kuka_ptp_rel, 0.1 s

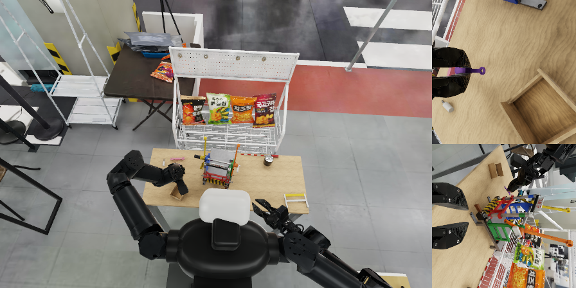R joints -98 -123 153 -143 -33 -3 2, 267 -185 191, 69 59 -42, 65 -76 0, 22. L joints 78 143 32 -106 -20 27 -28, 505 240 45, 47 2 -88, -35 92 -17, 10. Camera -125 42 1408, 52 -1 -85, 2 -100 3

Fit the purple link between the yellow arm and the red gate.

R: GRIP(22.4)
L: PTP_REL {A1 -0.29, A2 -2.32, A3 -0.19, A4 -0.22, A5 -0.80, A6 -2.36, A7 3.78}
L: GRIP(0.0)
